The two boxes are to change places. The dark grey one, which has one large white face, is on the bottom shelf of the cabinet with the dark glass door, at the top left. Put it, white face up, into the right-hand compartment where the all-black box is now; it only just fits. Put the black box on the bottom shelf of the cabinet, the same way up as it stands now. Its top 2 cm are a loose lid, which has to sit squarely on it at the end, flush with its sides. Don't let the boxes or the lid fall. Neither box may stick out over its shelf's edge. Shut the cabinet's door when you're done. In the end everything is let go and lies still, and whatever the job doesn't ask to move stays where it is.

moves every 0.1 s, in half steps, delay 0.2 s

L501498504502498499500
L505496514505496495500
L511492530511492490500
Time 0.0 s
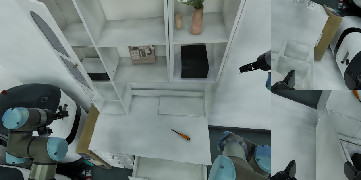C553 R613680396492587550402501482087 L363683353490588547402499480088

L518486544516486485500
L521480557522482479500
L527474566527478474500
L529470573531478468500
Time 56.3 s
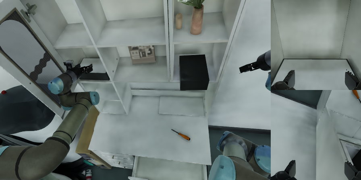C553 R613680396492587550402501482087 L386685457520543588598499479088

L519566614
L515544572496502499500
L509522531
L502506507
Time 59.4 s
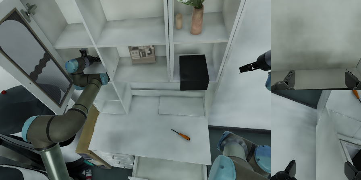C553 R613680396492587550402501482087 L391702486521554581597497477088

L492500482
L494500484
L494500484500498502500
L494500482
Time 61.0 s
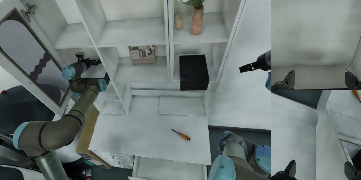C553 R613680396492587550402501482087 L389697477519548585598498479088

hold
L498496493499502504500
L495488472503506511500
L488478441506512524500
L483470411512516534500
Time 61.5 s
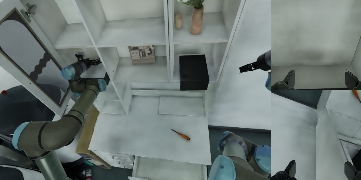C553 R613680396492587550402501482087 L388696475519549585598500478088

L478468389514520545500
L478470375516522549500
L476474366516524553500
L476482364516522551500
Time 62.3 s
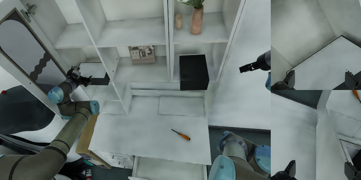C553 R613680396492587550402501482087 L381689432516543589572557460088

L496502476502504509500
L501500496
hold
hold
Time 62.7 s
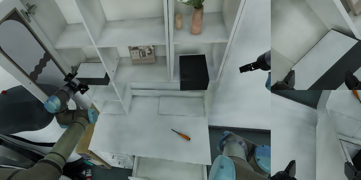C553 R613680396492587550402501482087 L380689425515542589565564459088

hold
L500504502501500502500
L500508508504502507500
L502516517511506513500
L504526524517510521500
L503534528522512526500
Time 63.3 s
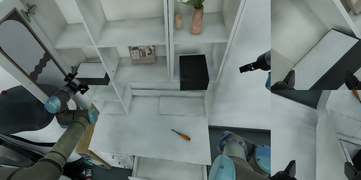C553 R613680396492587550402501482087 L380690427515540590562568460088

L502540525525512531500
L502544523527512533500
L502546515530510538500
L502546509532510539500
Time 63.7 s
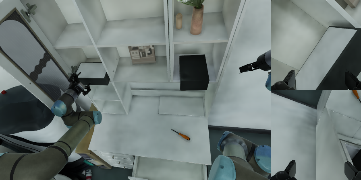C553 R613680396492587550402501482087 L380696431516528595545584468088

L500546500531508541500
L501546494530508538500
L500542485526504535500
L499538481523504531500
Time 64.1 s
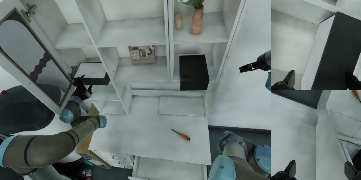C553 R613680396492587550402501482087 L381704432516512598520597485088

L499532481520502526500
L500526485516502520500
L499516489509500513500
L500508494503500505500
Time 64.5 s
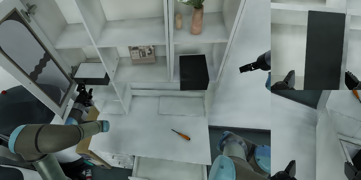C553 R613680396492587550402501482087 L380710429517501599503600498088

hold
hold
hold
hold
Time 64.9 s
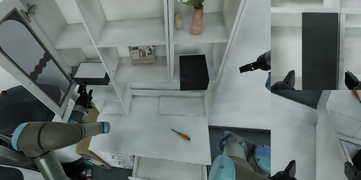C553 R613680396492587550402501482087 L380711428517500599501600500088

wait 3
L506500533
L516498591
L521498614
L515498574
L505500522
hold
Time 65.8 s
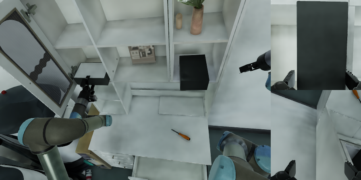C553 R613680396492587550402501482087 L383710443516500599501600500088

hold
hold
L502500500500502500460
L502498500502502500460
L500498500502502500460
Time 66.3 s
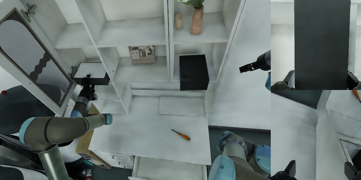C553 R613680396492587550402501482087 L383711443517500599501600500087

L498500500500500500460
L498500500500500500460
L500500500500500500460
hold
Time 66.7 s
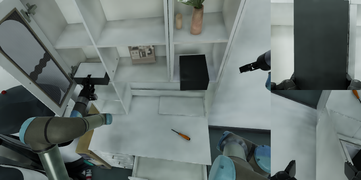C553 R613680396492587550402501482087 L383711443517500599500600500073

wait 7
L500494498
L500490498504500499490
L503488497
L503490495502498499490
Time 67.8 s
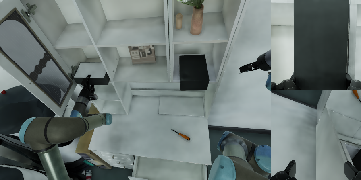C553 R613680396492587550402501482087 L383710443517499599500600501073

L503494497
L501496496
hold
hold
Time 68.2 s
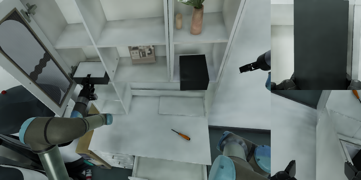C553 R613680396492587550402501482087 L383709443516498599501600502073

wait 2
L497492479
L488476425
L475458360
L468452315
L471462318
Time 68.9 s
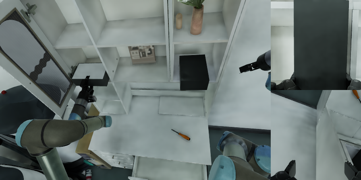C553 R613680396492587550402501482087 L381705430516499599501600501073

L482476368
L493490438
L498496485
hold
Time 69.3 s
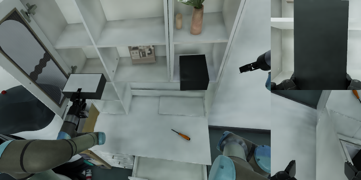C553 R613680396492587550402501482087 L378700405516498599501600502073

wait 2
L506500501
L524498502500502500490
L550496504500504500490
L578492503500506500490
L598490502500506500490
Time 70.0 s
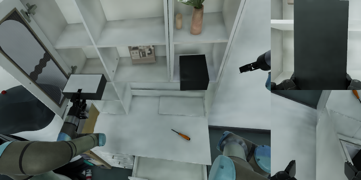C553 R613680396492587550402501482087 L381699405517498598501600502073

L619488495500508500490
L633490486500508500490
L642490476500508500490
L645488464500508500490
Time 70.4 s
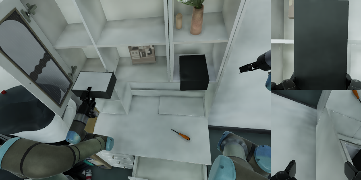C553 R613680396492587550402501482087 L402697404522498598501600502073

L646488452498510501490
L643490439498510501490
L633492430498510501490
L622494423500510500490
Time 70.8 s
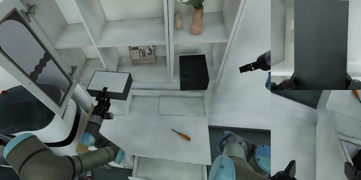C553 R613680396492587550402501482087 L429695396528499596501600501073

L609494420500510500490
L597496419500510500490
L581496423500508500490
L567498428500508502490
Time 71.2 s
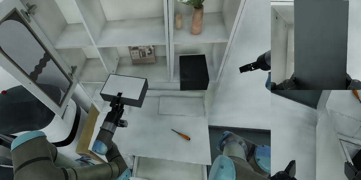C553 R613680396492587550402501482087 L450694382533499594501600500073

L553498437500506502490
L540498446500506502490
L529500460
L516502475
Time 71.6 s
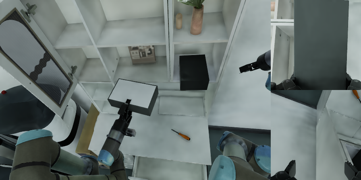C553 R613680396492587550402501482087 L461694370538500593501600500073

L507502489
hold
hold
hold
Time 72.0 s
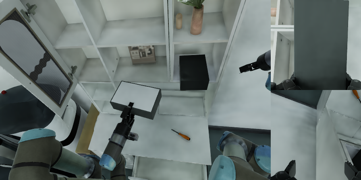C553 R613680396492587550402501482087 L463694367538500592501600500073

hold
L510498502
L534496504
L574494510500496500490
L611496511502492500490
L641504513502490500490
L661518507502488499490
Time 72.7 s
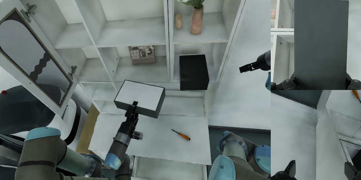C553 R613680396492587550402501482087 L474693368536500593500600500073

L675536502500488498490
L679558495500486500490
L674578490500486500490
L663596481500486500490
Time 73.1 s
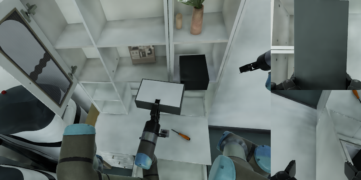C553 R613680396492587550402501482087 L505698369529499596501600501073

L644604476500488500490
L622606475500488500490
L595598476500490500490
L569580480500492500490
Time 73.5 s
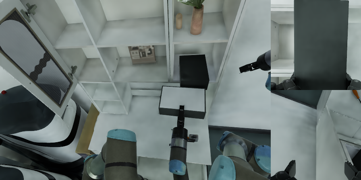C553 R613680396492587550402501482087 L532717365520499598501600501073

L541550485
L518522494
L505506497
hold
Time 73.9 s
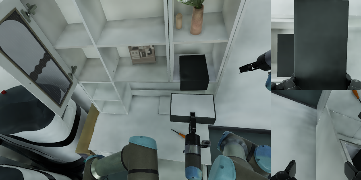C553 R613680396492587550402501482087 L542727362517499599501600501073

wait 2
L512500542
L527500624
L528500662
L515500607
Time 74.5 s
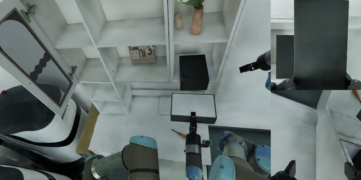C553 R613680396492587550402501482087 L544727370517499599501600501073

L502500532
hold
hold
hold
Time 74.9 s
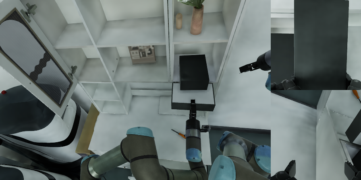C553 R613680396492587550402501482087 L546728384517499599501600501073

L500496500
L500492502
L500490502
L500488502
L500488502
L500488502
L500492502
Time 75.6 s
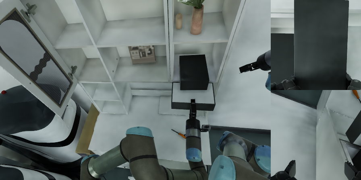C553 R613680396492587550402501482087 L546726384517499599501600501073

L500496502
hold
hold
hold
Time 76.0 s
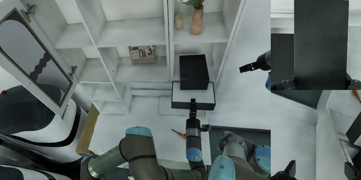C553 R613680396492586550402501482087 L546725384517499599501600501073

hold
R496500501
R484496504500500498500
R465492508501500496500
R448486512502500492500
R431478514506502491500
R416470514510502492500
R402462513516504496500
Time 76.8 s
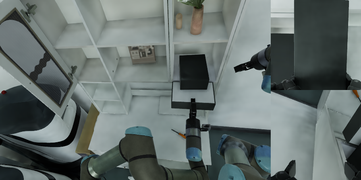C553 R605678398496586551402506483087 L546725384517499599501600501073

R390456510517504498500
R384450504522504503500
R381446497523502506500
R384446487524502510500
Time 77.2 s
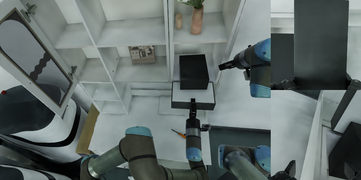C553 R585671400499580560401509486087 L546725384517499599501600501073

R391450483522502512500
R408454479519502515500
R431464481516502512500
R456476485510500509500
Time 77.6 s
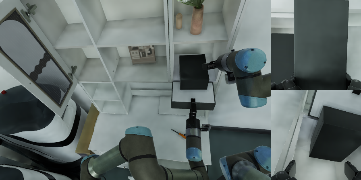C553 R565661397494570571401503488087 L546725384517499599501600501073

R481490495
R496498501
hold
hold
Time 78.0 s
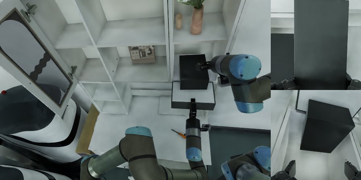C553 R560658395491567574401500488087 L546725384517499599501600501073

hold
R498504510
R491512535501502502500
R484524572503504503500
R480540606507506506500
R479554627509506506500
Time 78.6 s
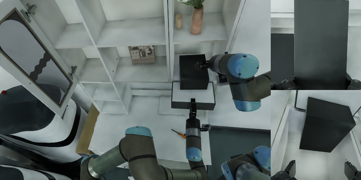C553 R558660401491566575401499489087 L546725384517499599501600501073

R482568638510508509500
R484578638510508509500
R490584631508508508500
R494582614509506506500
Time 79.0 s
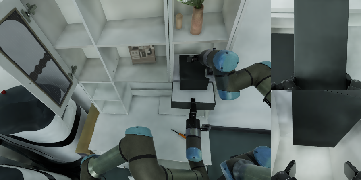C553 R555671426492560579400495494087 L546725384517499599501600501073

R499576595507504506500
R501562570507504506500
R501540544
R500518516
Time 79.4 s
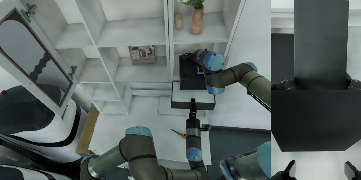C553 R554685444492556582400491496087 L546725384517499599501600501073

R501506502
hold
hold
hold
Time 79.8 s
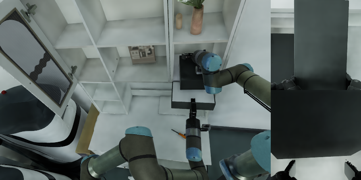C553 R554687446492556583401490497087 L546725384517499599501600501073

hold
R501500511500500500460
R503500521502500500460
R504502532502500500460
R504502532502500499469
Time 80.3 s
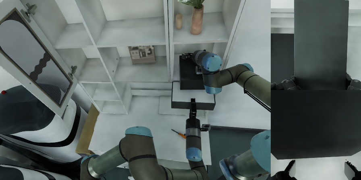C553 R554688448492555583401490497071 L546725384517499599501600501073

R505502530500500498486
R503502528500502500493
R503508519496502501500
R501514511494500500500
